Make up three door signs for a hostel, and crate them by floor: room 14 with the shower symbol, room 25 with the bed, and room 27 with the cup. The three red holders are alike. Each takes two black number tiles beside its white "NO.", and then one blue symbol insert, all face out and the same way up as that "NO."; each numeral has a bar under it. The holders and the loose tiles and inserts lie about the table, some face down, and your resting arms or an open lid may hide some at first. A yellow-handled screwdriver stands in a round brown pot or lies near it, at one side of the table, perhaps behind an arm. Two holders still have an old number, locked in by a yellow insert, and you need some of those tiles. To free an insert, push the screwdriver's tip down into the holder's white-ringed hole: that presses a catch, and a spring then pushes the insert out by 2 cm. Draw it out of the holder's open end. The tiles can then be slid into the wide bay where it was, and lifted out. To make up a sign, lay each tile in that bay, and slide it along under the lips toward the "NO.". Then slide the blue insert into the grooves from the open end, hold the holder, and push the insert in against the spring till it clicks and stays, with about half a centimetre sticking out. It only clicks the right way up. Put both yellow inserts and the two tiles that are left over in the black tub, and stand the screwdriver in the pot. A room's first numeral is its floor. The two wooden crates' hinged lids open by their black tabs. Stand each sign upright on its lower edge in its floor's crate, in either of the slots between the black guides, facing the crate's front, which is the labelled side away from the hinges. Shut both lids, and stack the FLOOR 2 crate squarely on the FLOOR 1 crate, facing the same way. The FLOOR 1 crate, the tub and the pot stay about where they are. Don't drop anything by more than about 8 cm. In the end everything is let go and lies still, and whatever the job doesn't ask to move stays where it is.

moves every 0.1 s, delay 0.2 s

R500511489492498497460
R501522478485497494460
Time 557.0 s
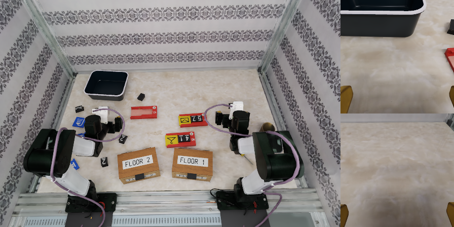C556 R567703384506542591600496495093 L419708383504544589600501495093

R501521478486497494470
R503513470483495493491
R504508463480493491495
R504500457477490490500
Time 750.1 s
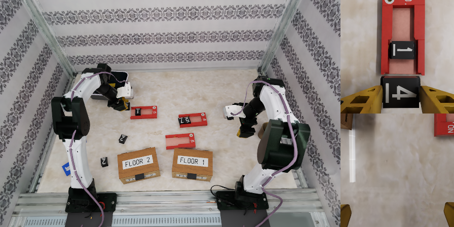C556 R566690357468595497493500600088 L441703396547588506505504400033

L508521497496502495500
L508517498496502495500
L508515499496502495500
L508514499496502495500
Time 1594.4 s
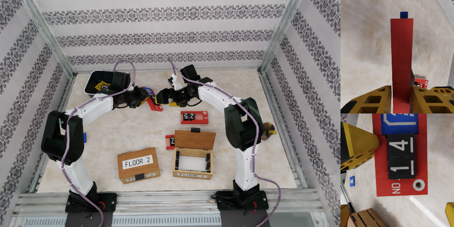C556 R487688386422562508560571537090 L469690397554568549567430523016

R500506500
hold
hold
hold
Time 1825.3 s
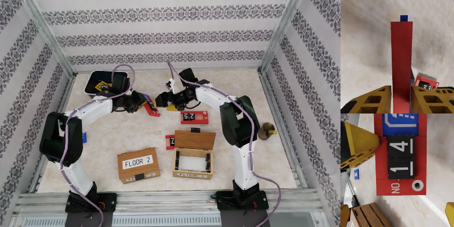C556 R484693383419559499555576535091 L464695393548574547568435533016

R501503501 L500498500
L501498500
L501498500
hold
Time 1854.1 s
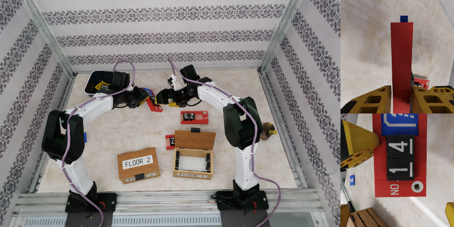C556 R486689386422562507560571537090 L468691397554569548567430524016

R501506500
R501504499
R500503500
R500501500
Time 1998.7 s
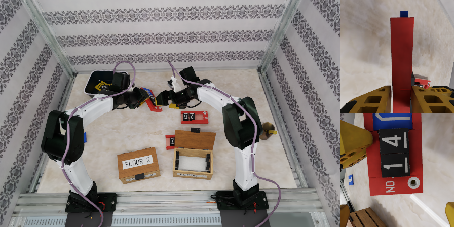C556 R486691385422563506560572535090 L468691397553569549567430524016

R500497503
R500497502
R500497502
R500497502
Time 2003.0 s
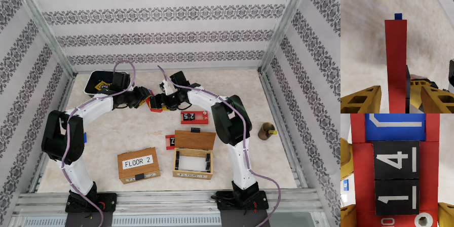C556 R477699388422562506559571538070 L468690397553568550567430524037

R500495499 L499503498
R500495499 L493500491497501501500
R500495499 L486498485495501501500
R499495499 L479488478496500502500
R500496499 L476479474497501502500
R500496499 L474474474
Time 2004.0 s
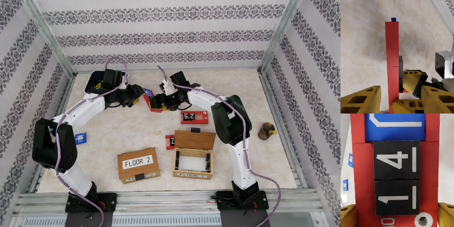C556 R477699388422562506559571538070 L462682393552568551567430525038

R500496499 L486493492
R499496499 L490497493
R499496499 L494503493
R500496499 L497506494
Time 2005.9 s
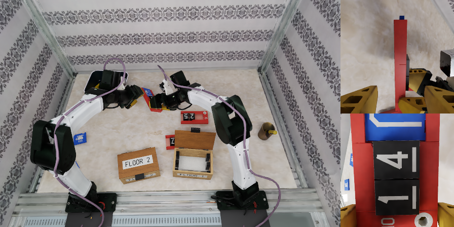C556 R476698388421561506558572538070 L460683391552569550568431525043

hold
L505502505501500499500
L510506509501500498500
L513511511
L513513510
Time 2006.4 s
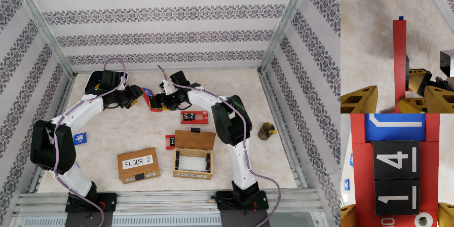C556 R476698388421561506558572538070 L461683392552569551568431524043

L511510509499499498500
L508507508499498498500
L506504506499498498500
L505502506499498498500
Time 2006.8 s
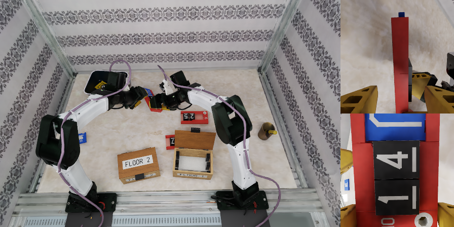C556 R476698388421561506558572538070 L465688394553569549569431523043

L505501506499498498500
L506503506
L506503506
L506501506
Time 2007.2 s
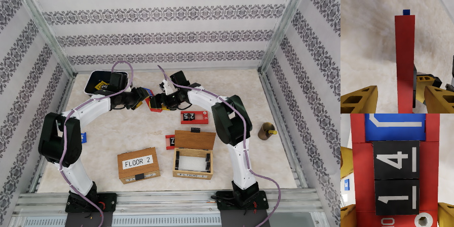C556 R476698388421561506558572538070 L466691395553570548569431524043

L504498506
L503497505
L502496504
L502496504
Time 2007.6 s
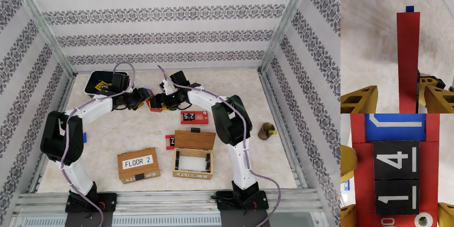C556 R476698388421561506558572538070 L467692395553570548569431523043

L502497504
L502497504
L502496503
L502495503
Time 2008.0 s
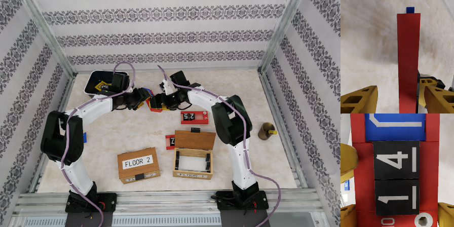C556 R476698388421561506558572538070 L467692396553570548568431524043

L501494503
L501494503
L501495503
L500497502
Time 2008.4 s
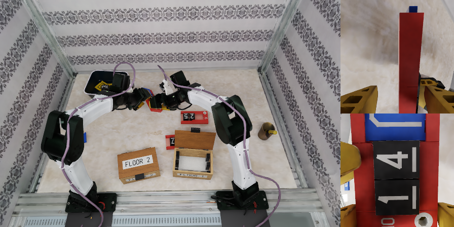C556 R476698388421561506558572538070 L467692396553570549567431526043

hold
hold
hold
hold
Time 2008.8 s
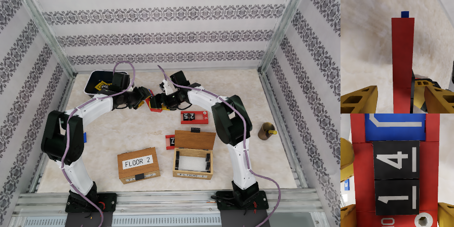C556 R476698388421561506558572538070 L467691397553569549567430525043

L500500500500500500464
L500501500500500500464
L500501500500500500483
L500501500500500500493
L499501500500500500493
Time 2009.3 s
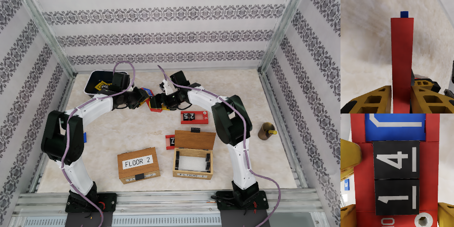C556 R476698388421561506558572538070 L467691397553569549567430525016

L500501500500500500493
L500501500
hold
R500500500500500500522
R500500500500500500522
R500500500499500500515
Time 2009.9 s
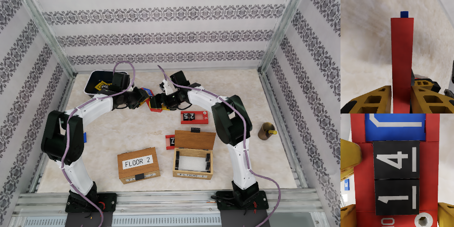C556 R476698388421561506558572539076 L467691397553569549567430525016

L500496499
R501502499 L500495499
R501502499 L500495499
R510499497 L500495499
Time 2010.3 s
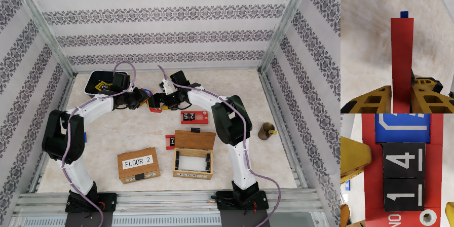C556 R476697388421560506557572539091 L467693397552570549568431526016

R519496495497499498500 L501495499
R528489494497500498500 L500495499
R533487493496500497500 L500496499
R534489493496500497500 L500496499
R527496491495500497500 L500496499
R521502492495501497500 L500496499
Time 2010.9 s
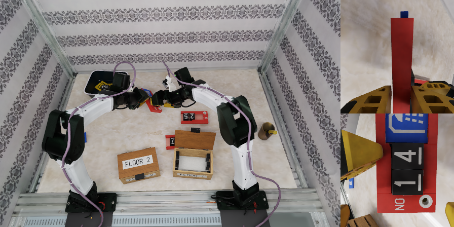C556 R483690388420560507557572540091 L467693397552570549568431526016

R518504494495502496500 L500496499
R516506495496502496500 L501496499
R511509496496501497500 L501496499
R506512495497501497500 L501497499
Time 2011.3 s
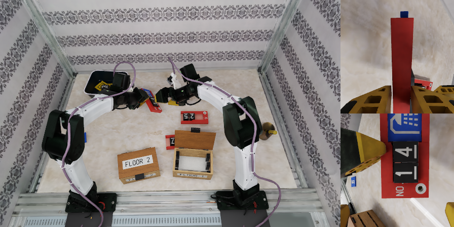C556 R486687388420560507558572539091 L467692397552570549568431526016

R502515495496500497500
R500517495496500497500
R498516497497500497500
R498516497497500497500
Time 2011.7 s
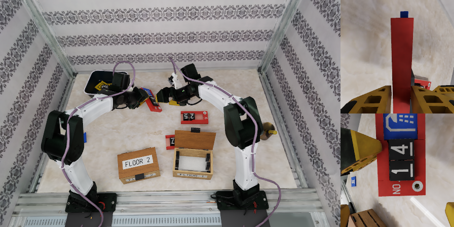C556 R487687388421560507558572538091 L467691397552569550567431526016

R498516497497500497500
R499517498497501497500
R501516499497501497500
R501516500497501497500
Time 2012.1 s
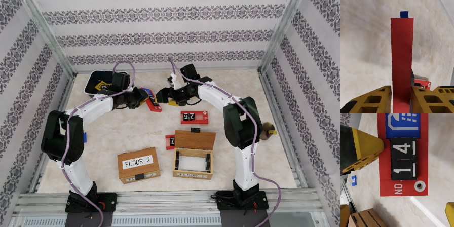C556 R486687387420560507558572539091 L467691397552569550567431526016

R501515500497501498500
R502515500497501498500
R501514500498501498500
R501511501
R500506502
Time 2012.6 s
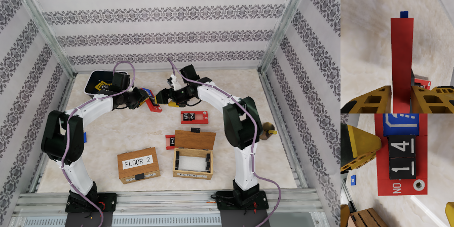C556 R486689386421561506558572537091 L467691397553569549567431526016

R500502502
hold
hold
hold
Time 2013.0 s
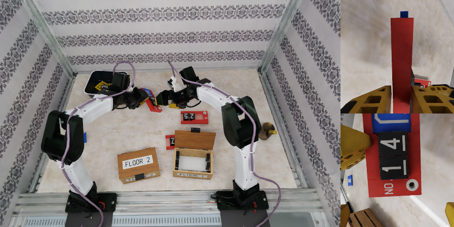C556 R486692387422562506560572536091 L467691397553569549567431526016

hold
R493501503501500501500
R486504506502499502500
R481508505502499502500
R481508505
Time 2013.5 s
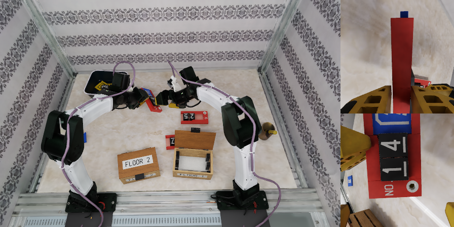C556 R485692387422562506559572537091 L467691397553569549567431526016

R483502505502499502500
R486498507503500502500
R490495508503500502500
R491494508503500502500
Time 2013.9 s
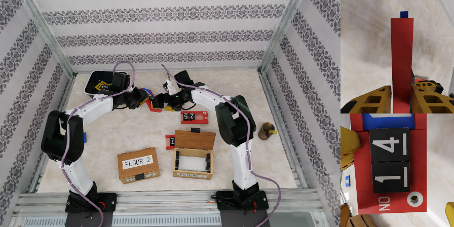C556 R480698386422562504559572537091 L467691397553569549567431526016

R491493507503500502500
R490494506503500502500
R489495505
R490495505
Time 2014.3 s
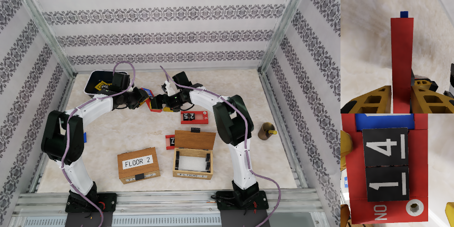C556 R479699386421562504558572537091 L467691397553569549567431526016

R493494506
R495492506
R497492506
R497492506
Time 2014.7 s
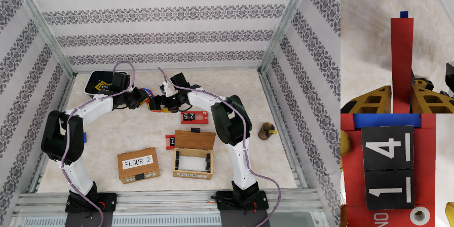C556 R477700386421561503558573537091 L467691397553569549567431526016

R497492506
R497492505
R497492505
R498494504
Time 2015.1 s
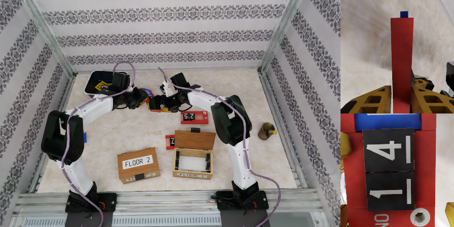C556 R477700387421561504558572537091 L467691397553569549567431526016

R499496502
hold
hold
hold
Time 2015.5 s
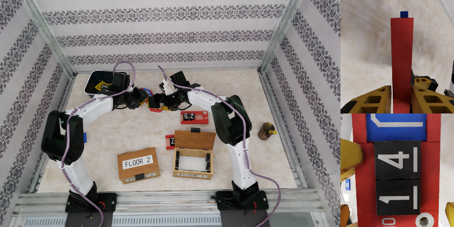C556 R476698388420560505557572539091 L467691397553569549567431526016

R500500500499500499469
R500500500500500499469
R500501499499500499484
R500500498499499500490
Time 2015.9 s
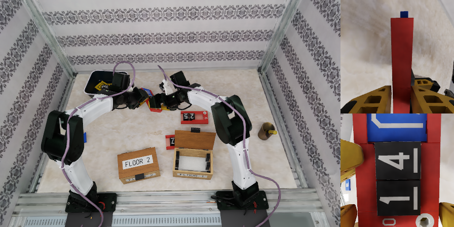C556 R476698388421561506558572539070 L467691397553569550567431525016

R500500498499499500490
R500500498499499500490
R500501498
R500501498
L500501500500501500522
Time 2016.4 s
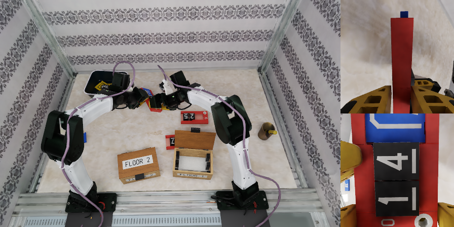C556 R476698388421561506558572539070 L467691397553569550567430526016

L500501500500500500522
L499501499499500501515
R499495500 L498503498
R499493501 L498504498
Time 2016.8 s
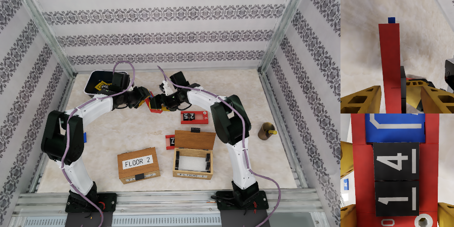C556 R476700388422562504559572537070 L467691397554568550567429524036

R499493501 L498504498
R499493500 L492501492496500502500
R499494501 L485498485495500503500
R499494501 L479488481496500503500
R499494501 L477480479498500502500
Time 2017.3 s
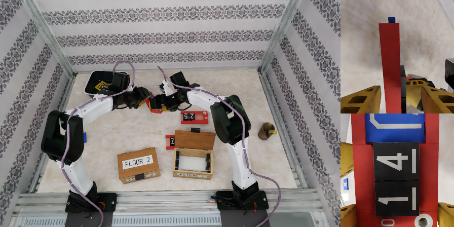C556 R476700388422562504559572537070 L467691396553569549567430525036

R499494501 L475481480
R499494500 L479492484496499502500
R499494500 L482500488496498502508
R499494500 L484503492497498502508
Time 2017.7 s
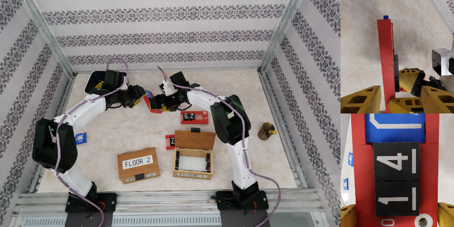C556 R476700388422562504559572537070 L463682392553568551567430524036

R499494501 L484501495499497502500
R499495501 L488502498
R499495501 L493506499
R499495501 L496512500498499502500
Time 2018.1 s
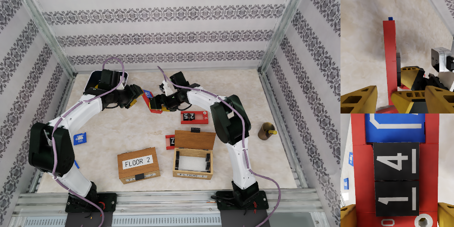C556 R476700387421562504558572537070 L460679390552568552567430525044

R499495501 L498514501498499502500
R499495501 L499516503498499502500
R499496501 L498516504498499502500
R500496501 L498515504498499502500
R500496501 L498515504498499502500
R500497500 L498515504498499502500
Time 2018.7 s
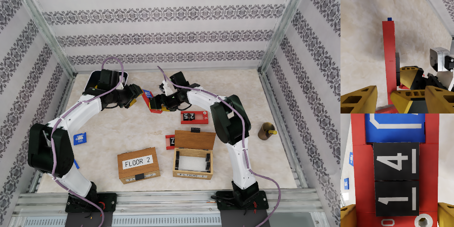C556 R476700388421561504558572538070 L460679390552568552567430525044

R500497500 L498515504498499502500
R500497500 L498515504498499502500
R500497500 L498514503
L498511502
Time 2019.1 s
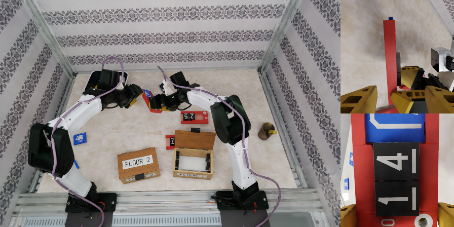C556 R476699388421561504558572538070 L460681391552569551567430525044

L498506501
L498502501
hold
hold
